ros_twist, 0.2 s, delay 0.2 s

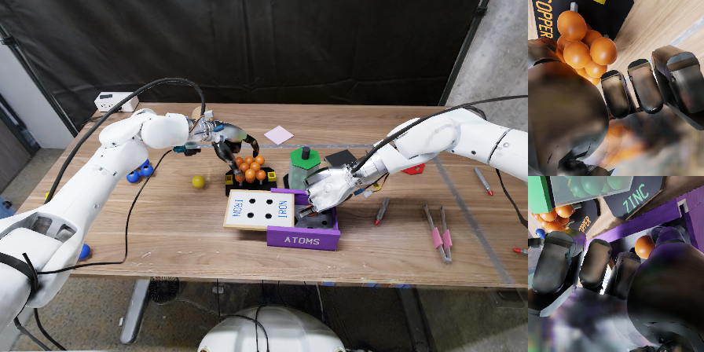R 464 -91 42, 36 20 -91, 26 -96 -11, 26, tips -21 -143 240, -21 -181 241, -3 -138 146, 20 -138 142, 36 -148 131. L 596 86 76, -13 -31 -94, 92 -39 0, 69, tips -37 128 232, -38 208 233, -6 148 137, 11 154 131, 27 162 117. Camera 30 23 631, 68 1 -73, 1 -100 -1

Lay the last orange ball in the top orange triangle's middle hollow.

right_twist: {linear: {x: 0.003, y: 0.001, z: 0.009}, angular: {x: 0.00, y: 0.00, z: 0.00}}
right_gripper: {position: 0.018}
right_thumb: {thumb_x: 0.000, thumb_y: 0.000, thumb_z: 0.000}
right_index: {index_x: 0.000, index_y: 0.000, index_z: 0.000}
right_middle: {middle_x: 0.000, middle_y: 0.000, middle_z: 0.000}
right_ring: {ring_x: 0.000, ring_y: 0.000, ring_z: 0.000}
right_little: {little_x: 0.000, little_y: 0.000, little_z: 0.000}
left_twist: {linear: {x: 0.000, y: 0.000, z: 0.000}, angular: {x: 0.00, y: 0.00, z: 0.00}}
left_gripper: {position: 0.073}
left_thumb: {thumb_x: 0.000, thumb_y: 0.000, thumb_z: 0.000}
left_index: {index_x: 0.000, index_y: 0.000, index_z: 0.000}
left_middle: {middle_x: 0.000, middle_y: 0.000, middle_z: 0.000}
left_ring: {ring_x: 0.000, ring_y: 0.000, ring_z: 0.000}
left_little: {little_x: 0.000, little_y: 0.000, little_z: 0.000}
